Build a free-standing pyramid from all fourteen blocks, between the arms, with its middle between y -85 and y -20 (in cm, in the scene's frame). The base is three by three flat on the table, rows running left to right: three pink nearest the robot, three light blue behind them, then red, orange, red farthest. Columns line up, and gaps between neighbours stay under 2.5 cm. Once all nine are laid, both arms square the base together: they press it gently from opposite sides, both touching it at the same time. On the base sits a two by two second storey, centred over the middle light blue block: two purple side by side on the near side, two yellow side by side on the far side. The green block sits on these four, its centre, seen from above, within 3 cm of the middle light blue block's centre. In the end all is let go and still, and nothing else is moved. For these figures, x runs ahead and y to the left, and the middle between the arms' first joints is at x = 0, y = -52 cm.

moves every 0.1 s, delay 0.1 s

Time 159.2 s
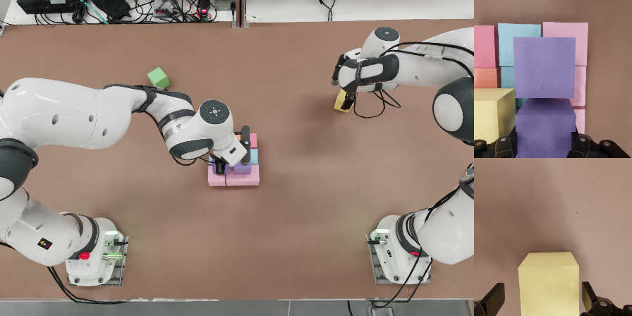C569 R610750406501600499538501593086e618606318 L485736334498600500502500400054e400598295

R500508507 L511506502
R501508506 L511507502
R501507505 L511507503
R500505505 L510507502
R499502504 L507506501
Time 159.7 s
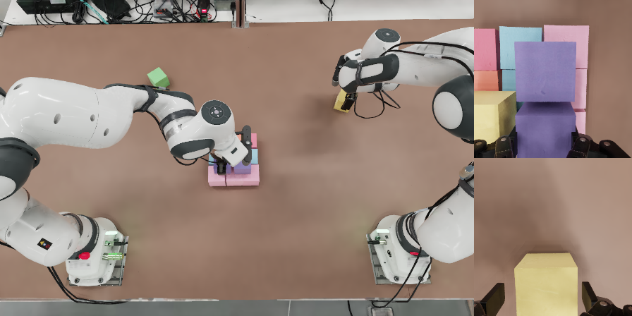C569 R611752407500600499537501593086e619607319 L486736334498600501502501400054e400599296

R498500503 L504505501
R499499501 L501502500
hold
R500498498 L498498499
R500499498 L497497499
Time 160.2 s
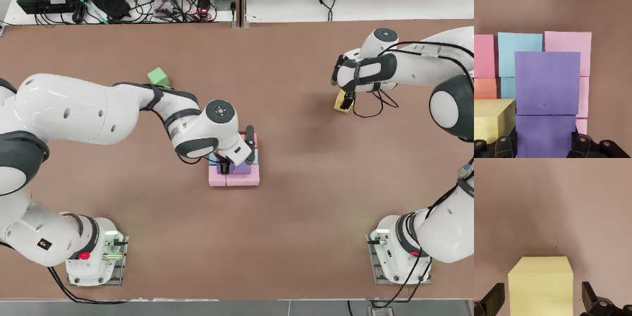C569 R610753408500600500536500593086e618608320 L489738334498600499502499400054e402600299

R500499498 L497497499
R500499498 L497497499
R500499498 L497497499
R500499498 L497497499
R500499498 L497497500
R500499498 L498497500
R500499498500500500460 L498497500500500500514
R500499498500500500460 L498498500500500500513
R500499498500500500460 L499498500500500500513
R500499498500500500460 L499499500500500499508
R500499498500500500460
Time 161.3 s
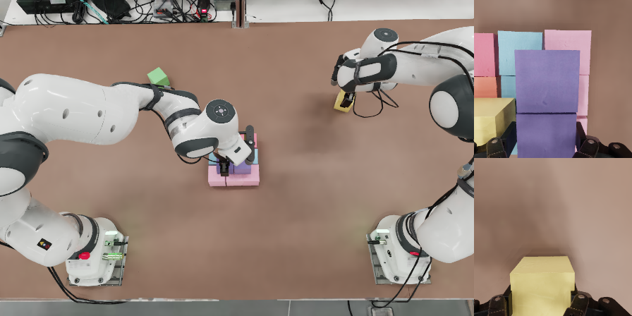C569 R610753408500600500536500593056e618608320 L488738334498600499502499400067e402600299

R500499498500500500460
R500499498500500500460
R500499498 L499501499
R500499498 L499501499
R500499498
R500499498
R497494494 L498494498
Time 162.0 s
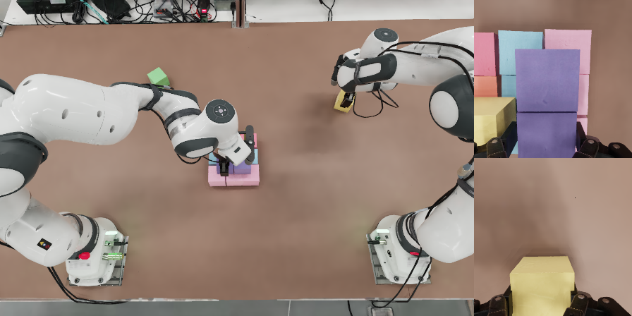C569 R610753408500600500536500593056e618608320 L488737334498600499502499400067e402600298

R493489490500499500490 L497488497
R480476485500497500490 L497472497
R470463481500496499490 L497459498
R456450476500495499490 L494452503
R447442472501494498490 L492451507501500501500
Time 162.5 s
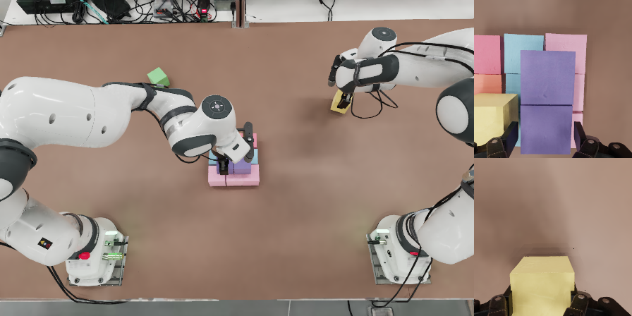C569 R603747404498600499533502594056e619605315 L488731334500600499503499400067e399598294

R442438469501494498490 L485459520500498501500
R440438468502494498490 L480469531499496501500
R439440468502493498490 L470482547498493501520
R440443469502493498490 L462492559498491501520
R441450470502493497490 L457498566498489500519
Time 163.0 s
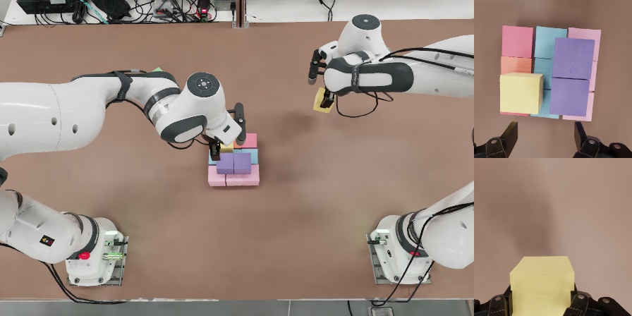C569 R581727393497600498526503597056e622597301 L482718342499600501508501400068e393594286

R441455472502494497490 L455500568497489500505
R439464476503494496490 L456499568497489500500
R437472478503494496490 L458499568497489499500
R436483479503494496490 L460500568497489499500
R436492480503493496490 L462502569497489500500
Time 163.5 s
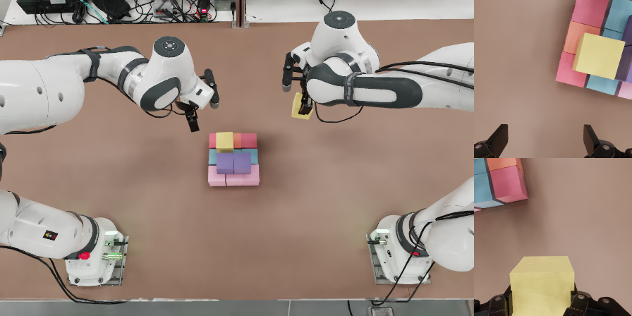C569 R553710375497600497515503599056e623594291 L459717370499600502527502404087e389594290

R435500481503493496490 L463505571496489500500
R433507483503494496490 L463508573496489500500
R431514485503494496490 L461510576497489500500
R430518487503494496490 L459511578497490501500
R435521490503495496490 L458518578497490501500
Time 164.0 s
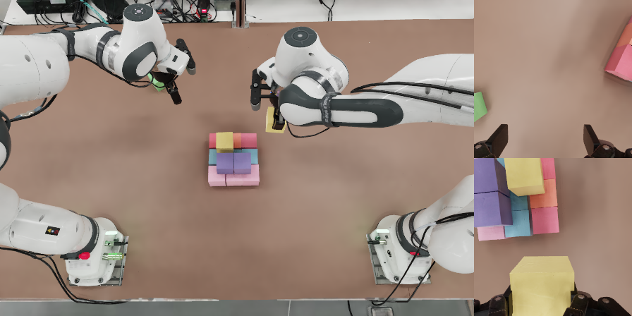C569 R530709360497600497505503600056e617595291 L441715394501600502544501410087e386597299

R439522493503496497490 L457524579497490502500
R449521498504497497490 L457539578497490502500
R456519502504497498490 L458551577497491502500
R466515506504498498490 L463557570497492502500
R473511509504499498490 L469559564498493502500
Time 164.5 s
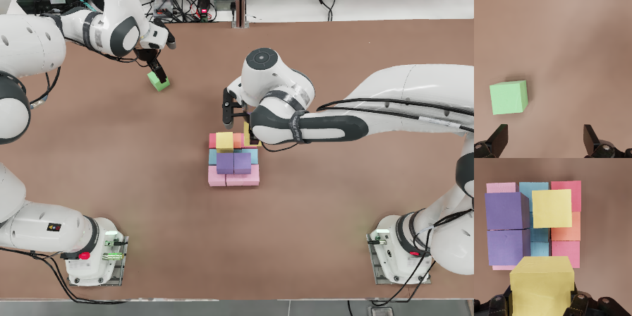C569 R512715351498600496498504600056e607600294 L423722418502600501558500419087e384604315

R481508513504500498490 L477552554499495502500
R486506514504501499490 L483545545499497503500
R490505515504501499490 L490534533500499503500
R491505514504501498490 L495526524500500503500
R491505514504501498490 L498519517500500503500
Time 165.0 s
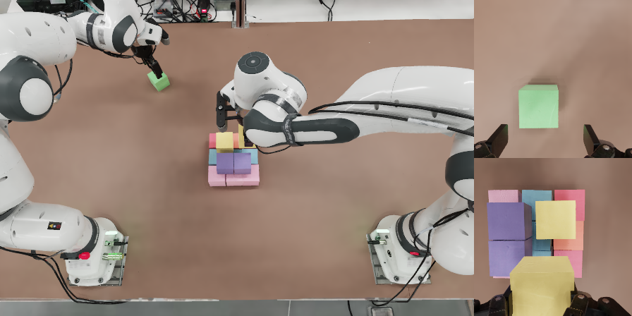C569 R509716351498600497497503600056e604601295 L415736432503600500564498423087e383615329

R491505514504501498490 L498514513500501503500
R491505511 L498513511500501503500
R493505507 L497513511500501503500
R496503504 L497513510500501503500
R499500502 L497513510500501503500
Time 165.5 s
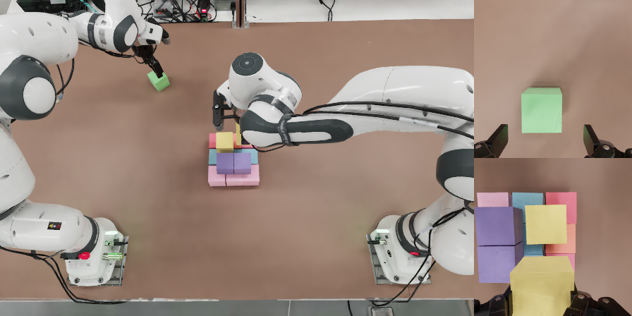C569 R506717354500600500498500600056e601603297 L415737433503600500564498423087e383617330

R501498500 L498513509
R503497499 L499510507
R504497499 L500506504
R504498498 L501501502
R504498499 L501497499
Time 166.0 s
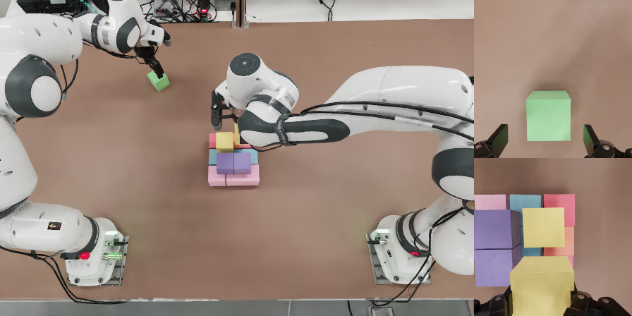C569 R505718355500600500498500600055e600604297 L414741436501600500563500422087e383620333

R503497499 L500496498
R503497499 L499496496
R503497499 L498497496
R503498499 L498498496
R502499499 L498497496
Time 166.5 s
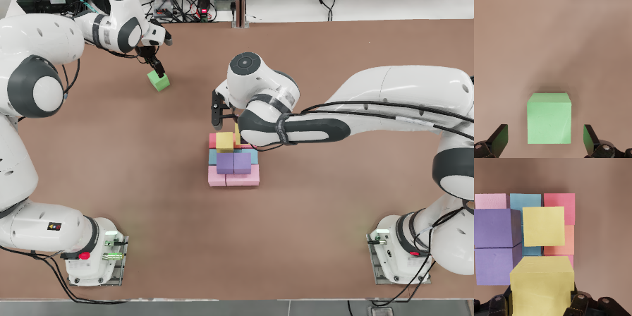C569 R506717355500600500498500600055e601604297 L415741436501600500563500423087e384620334

R502500499 L499497496
R502501498 L499497497
R502501498 L499497497
R502501499 L500498497
L500500497
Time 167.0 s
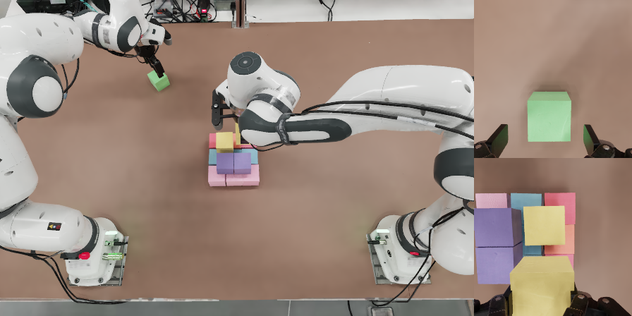C569 R506717354500600500498500600056e601603297 L414740436500600500563500423087e384620333

L500501497
L500501497
L500501497
hold
hold
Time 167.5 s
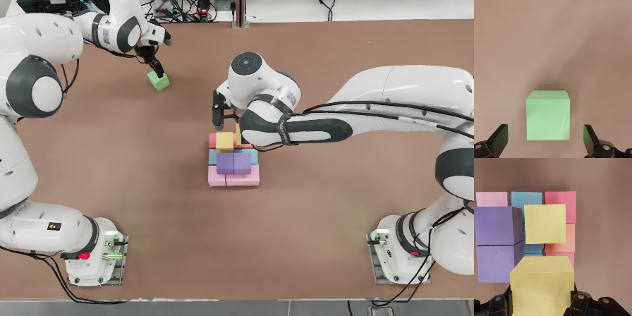C569 R507717354500600500498500600056e601603297 L414740435500600500563500423087e384620333

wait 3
L501501502
L501501502
R499506501 L501506504
R498511501 L502511505
R497524500 L502522505
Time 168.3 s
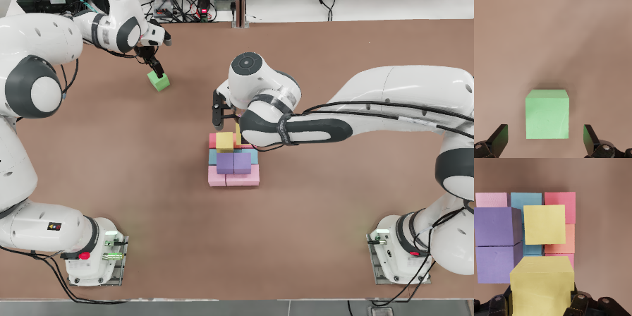C569 R506717354500600500498500600056e601603297 L414740435500600500563500423087e384619333

R496537500 L502533505
R494545500 L502538506
R492549500 L501538507
R490544500 L500531506
R489537500 L500523504
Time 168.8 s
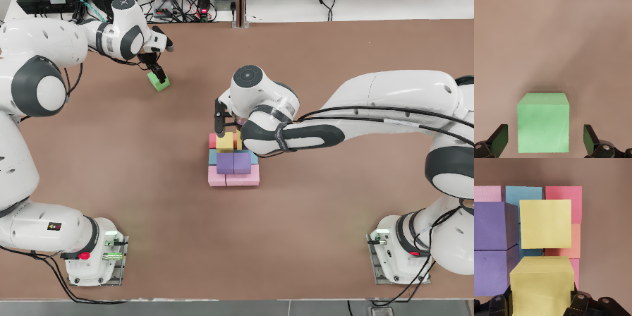C569 R507729353500600500497500600056e598605299 L414748434501600500563499423087e384622335

R491527500 L500514505
R493518500 L500508505
R494511500 L500506506
R494507501 L500506506
R495506501 L500506506
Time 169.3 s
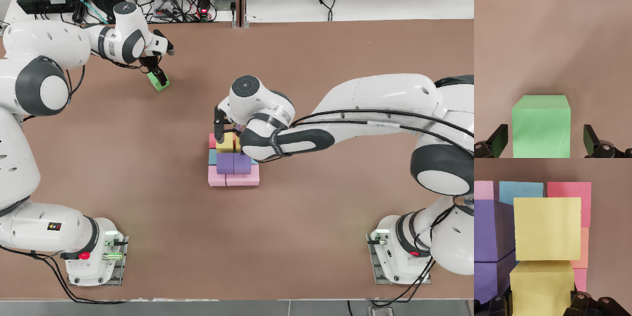C569 R506736353500600500496500600056e595608301 L414751434501600500563499423087e384624336

R495506501 L500506506
R495506501 L500506505
R495506501 L501506505
R495505502 L501504505
R495504502 L501502505
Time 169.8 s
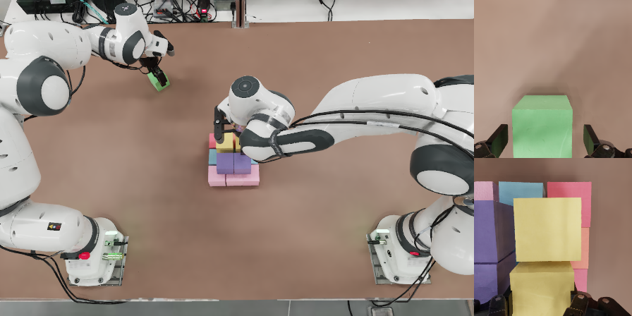C569 R506736352500600500497500600056e595609301 L414752434500600500563500423087e384624337

R495503502 L501500504
R496501502 L500499503
R497500501
hold
L499499498
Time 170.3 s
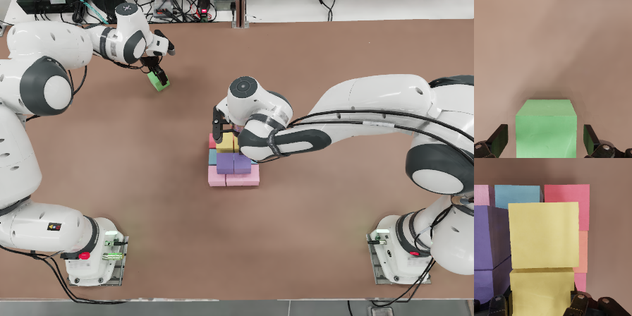C569 R504737353500600500498500600056e594610302 L415753436500600501563500423087e384625337

L500500498
R502500499 L500500498
R502500499 L500500498
R502500499 L500500498
R502500499 L500500498
R502500499
R502499499
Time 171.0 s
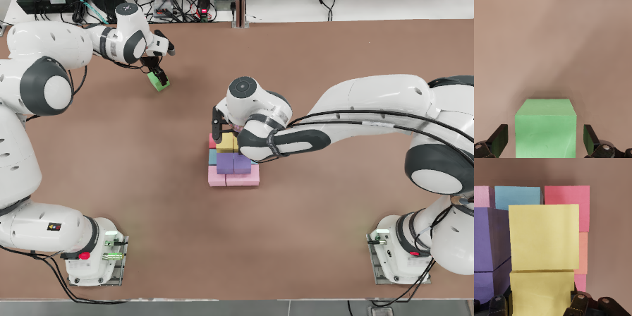C569 R504738353500600500498500600056e593610302 L414753436500600500563500423087e384625337

hold
R502499500499501500514 L500499500500500500460
R501499500500501500513 L500499500500500500460
R501499500500500501513 L500499500500500500460
R501499500500500501508 L500499500500500500460
L500499499500500500460
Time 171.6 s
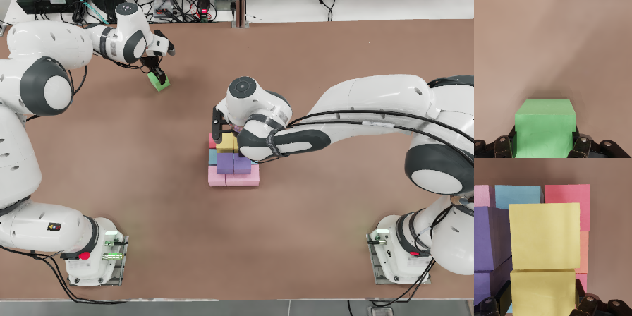C569 R504738353500600500498500600069e593610302 L414753436500600500563500423055e384625337

L500500499500500500460
L500500499500500500460
hold
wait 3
R503493498 L502495494
R505487497 L504491488500501500490
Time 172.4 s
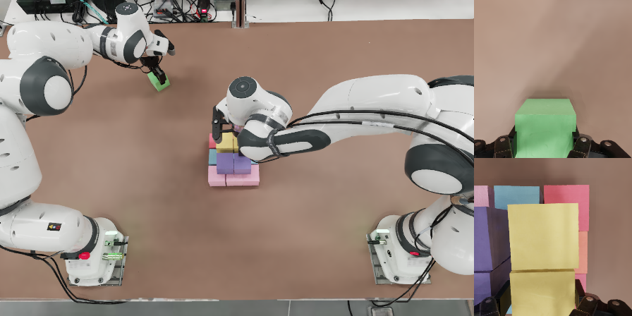C569 R504738353500600500498500600069e594610302 L414753436500600500563500423055e384625337

R505471497 L513478478500503500490
R505457497 L520465469500505500490
R509450497499501499500 L531451456500508500490
R513449498498502499500 L537441446500510500490
R527459499498507499500 L542436439500511501490
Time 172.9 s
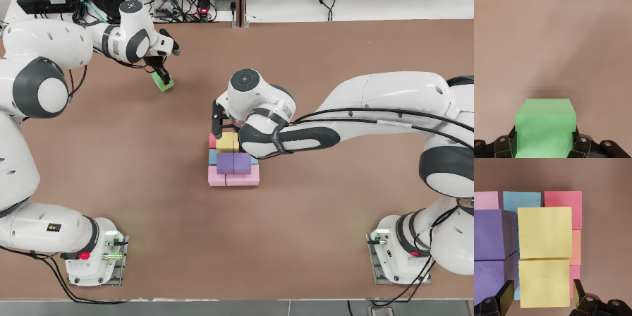C569 R505727353499600501498499600069e598606299 L422746430501600500559500419055e386620333

R540470501498511499500 L542436435500511501490
R561484500498517499518 L542439433500511501490
R576492498497520500518 L541441432500511500490
R586496496497523500517 L540448432500511499490
R589496496498524501506 L541453433500511499490
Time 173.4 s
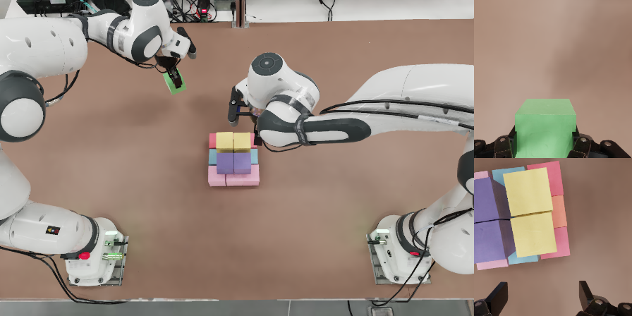C569 R522718356501600501514499599084e610598294 L441723410499600500546501411055e389606316

R589499495499524502500 L542462433499511498490
R587502495500524502500 L543469433499511498490
R580512494500523502500 L543480434499511498490
R574522495500521502500 L543487435499511498490
R560525496500518502500 L543493435499511498490
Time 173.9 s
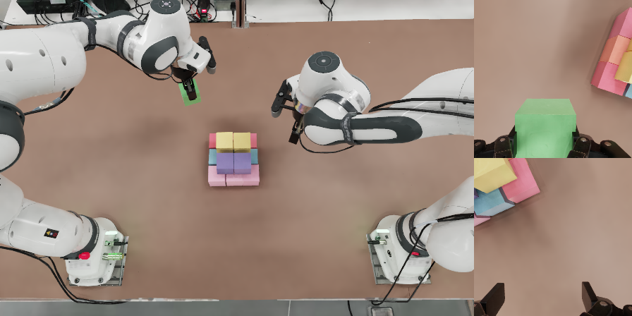C569 R555721357502600500542500591086e626592286 L460710389498600501531501405055e391598302

R549525498500515501500 L544496436499510498490
R533517499500511501500 L544497437499510498490
R521509500501508501500 L544497438499510497490
R510501501501505501500 L543499440499510497490
R503497501501503501500 L542500442499510497490
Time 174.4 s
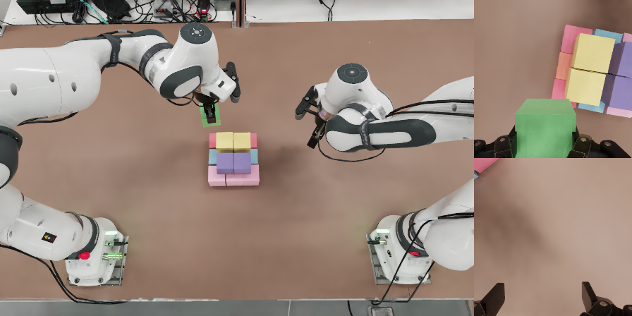C569 R572731356501600499555500583086e630591285 L478710366498600501517501401055e394597296

R500494502 L538503448499509497490
R500493502 L535507454499508498490
R500493502 L529510464499507498490
R500493502 L525512472500506498490
R500494502 L519512482500505498490
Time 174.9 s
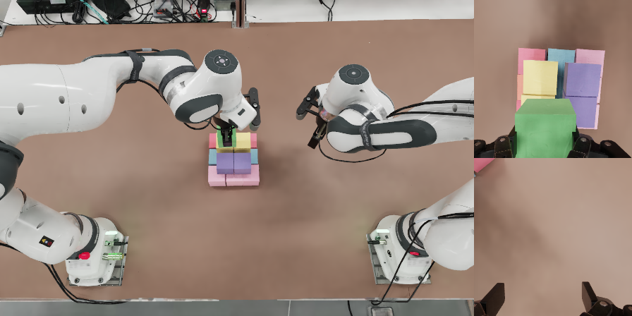C569 R572731356501600499556500583086e630591284 L492710348498600500506500400055e397597293

R500496501 L516512489500503497490
L511509495500502497490
L508507499
L506505500
L505504500
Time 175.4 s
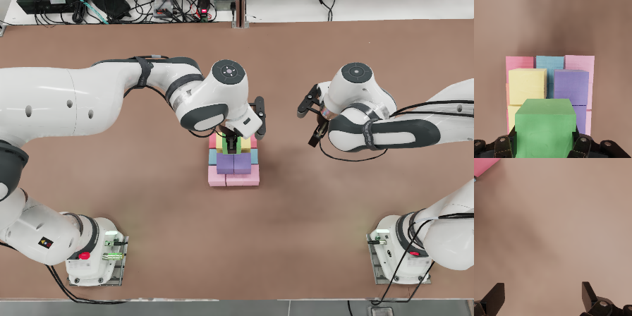C569 R572729357500600500557500582086e631591284 L495713344499600499503499400055e398597294

L505504500
L505504500
L504504500
L502503500
hold
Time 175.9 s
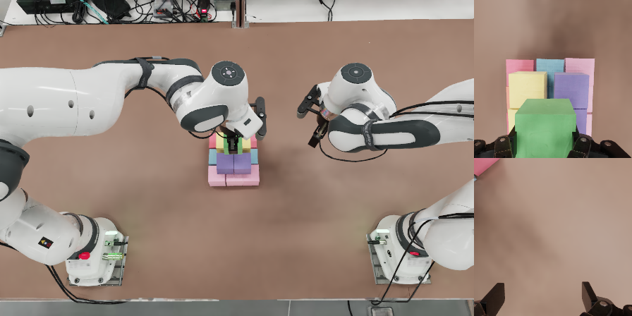C569 R572730357500600500557500582086e631591283 L496713344500600500502500400055e398598294

hold
hold
hold
hold
hold
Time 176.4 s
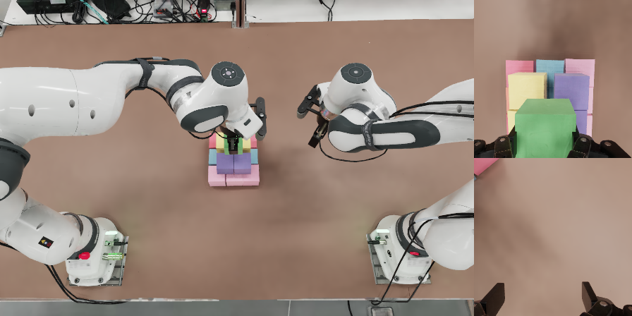C569 R572730356500600500557500582086e631591283 L496714344501600500502500400055e399598294

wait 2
L501506500
L503512501
L503520501
L503527500
L501525498
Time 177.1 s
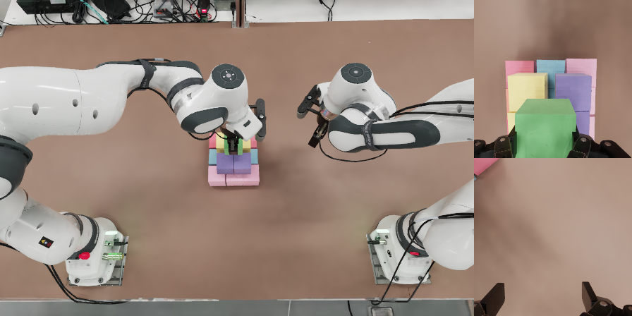C569 R572730356500600500557500582086e631591283 L496716344501600501501501400055e399598295

L499520498
L499511499
L499504500
hold
L499500502
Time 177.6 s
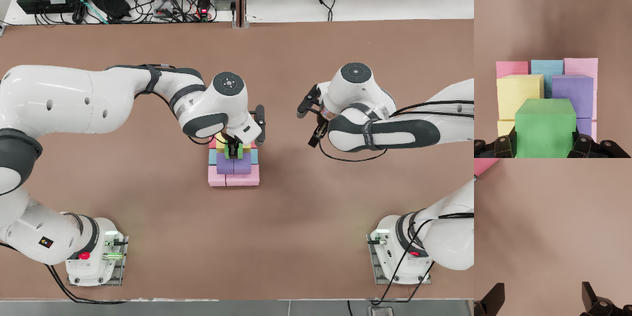C569 R572729357500600500557500582086e631591283 L497722343501600499500499400055e401600298

L499500502
hold
hold
hold
hold
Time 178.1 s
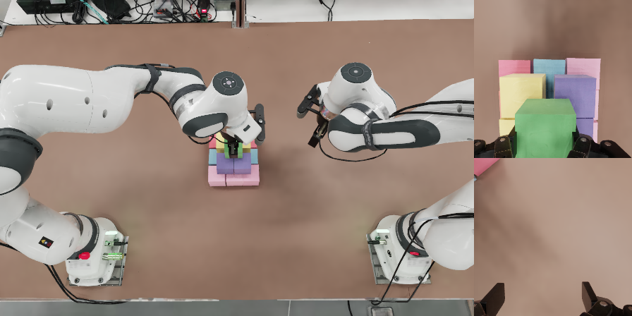C569 R572729357500600500557500582086e631591283 L496723344501600500502500400055e401600298

hold
hold
hold
hold
hold
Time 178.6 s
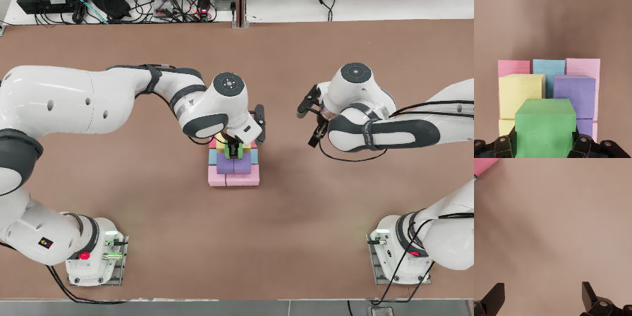C569 R572730357500600500557500582086e631591283 L497723344501600500502500400055e401600298

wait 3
L499499500500500500532
L499499500500500500532
L499499500500500500532
L499499500500500500523
L499499500500500500510
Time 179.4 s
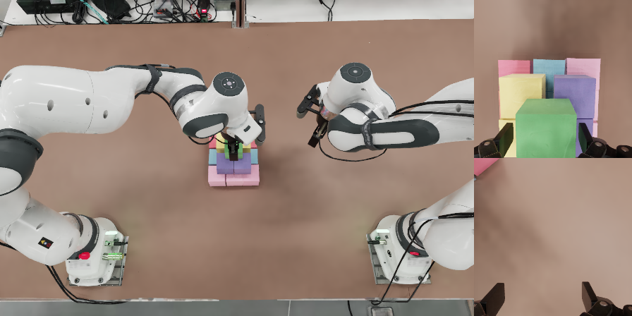C569 R572730357500600500557500582086e631591284 L497723344501600500502500400077e401600298

hold
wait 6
L497493498
L495487497
L495470497
L495455496
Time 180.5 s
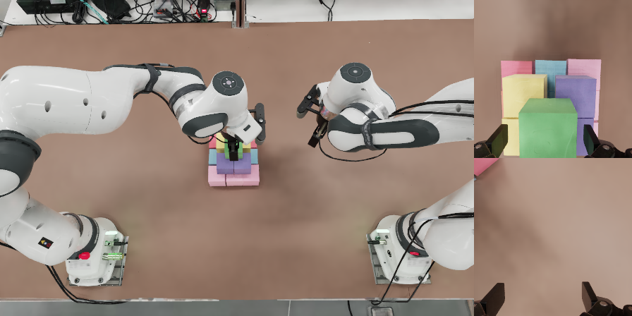C569 R572730357500600500557500582086e631591284 L497721344501600501502501400087e400599298

L489449495498498501500
L486447496498497501500
L469459498497493500500
L455471499497488500500
L434486500497483500500
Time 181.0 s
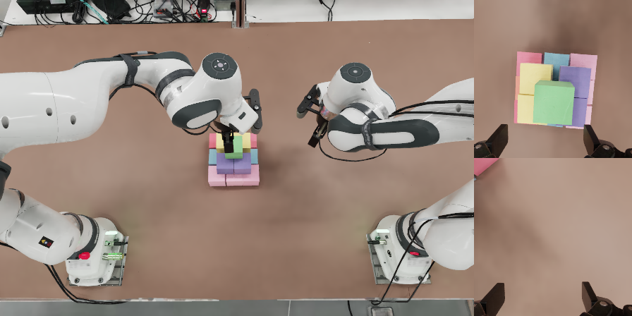C569 R572730357500600500557500582086e631591284 L491704345500600503510503401087e394595286

L417496500497479500500
L406500498498477500500
L403499497499476499500
L409498496500477499500
L416497496500478498500
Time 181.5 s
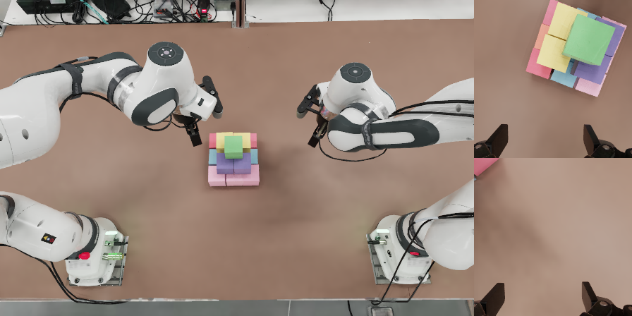C569 R572730357500600500557500582086e631591284 L461702348499600500538501408087e383591269

L431498495500481498500
L444499495499483498500
L462499494499488499500
L476499494498491499500
L490499493498495499500
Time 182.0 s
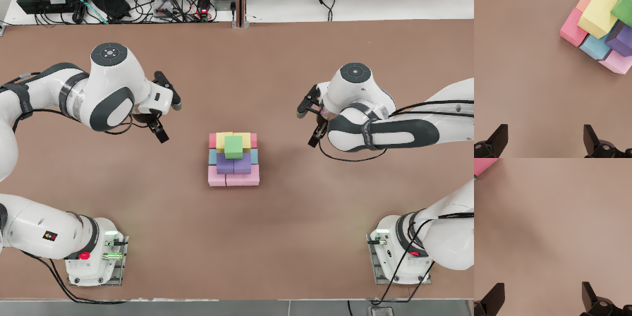C569 R572730357500600500557500582086e631591284 L436702349499600502557502418087e376593253

L498498493498497498500
L502498494498498498500
L503498495498499498500
L503498495
L503498495
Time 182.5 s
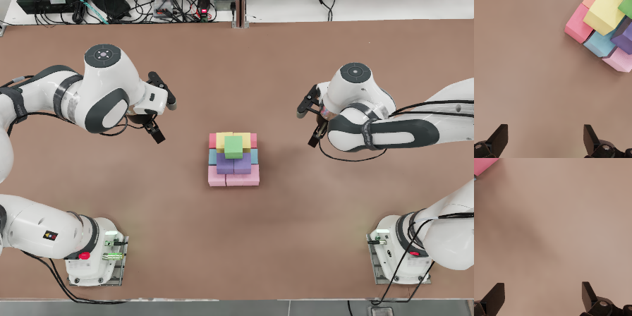C569 R572730357500600500557500582086e631591284 L433702348499600502560502420087e375593251

L502498496
L501498497
L501498498
hold
hold
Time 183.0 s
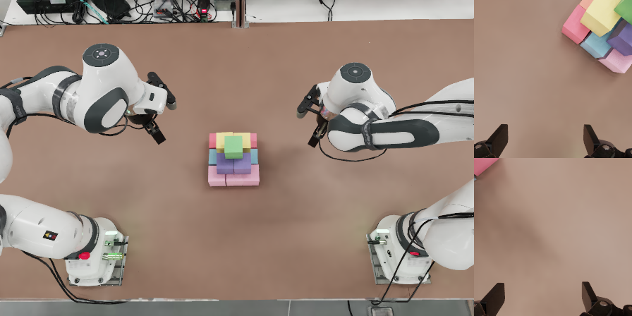C569 R572730357500600500557500582086e631591284 L434702347500600501561500421087e375593250

hold
hold
hold
hold
hold
hold
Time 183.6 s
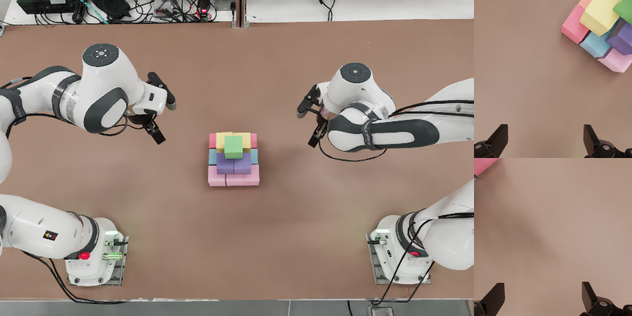C569 R572730357500600500557500582086e631591284 L434702347500600501561500420087e375594250

hold
hold
hold
hold
hold
